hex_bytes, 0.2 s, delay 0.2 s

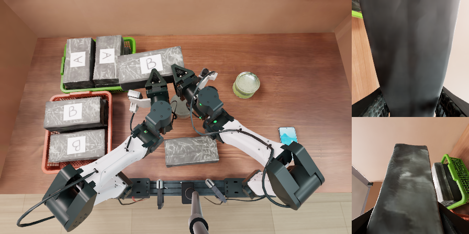R -17 622 364, -57 2 82, 1 100 -1, 49. L -82 624 344, -17 6 98, -2 -100 6, 48. Camera 913, -2 95 31, 100 2 0

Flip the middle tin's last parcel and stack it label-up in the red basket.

7E57E280280B80080501380B7F180F8038157FFF44
